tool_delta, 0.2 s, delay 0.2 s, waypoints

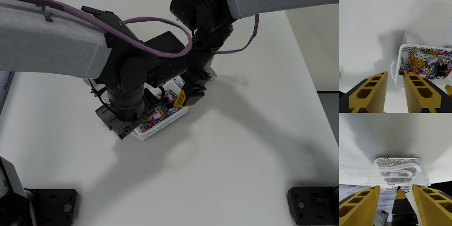R 2 459 303, -50 80 -32, 58 4 -82, 61. L -81 460 224, -9 99 8, 72 1 69, 29. Camera 513, 0 88 48, 100 0 0

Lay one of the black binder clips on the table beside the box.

R527509511496510503502 L502499499499501500484
